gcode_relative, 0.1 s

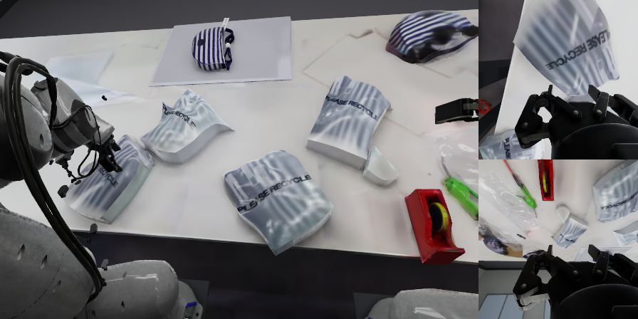R 349 -345 408, 49 1 -87, -2 100 0, 89. L 422 551 126, -1 -1 -100, 92 40 -1, 89. Camera -6 -7 838, 51 16 -84, 9 -99 -13

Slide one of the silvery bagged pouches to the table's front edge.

T2 G91 G1 X1.2 Y-11.0 Z0.1 A0.0 B0.0 C-6.0 S88.8
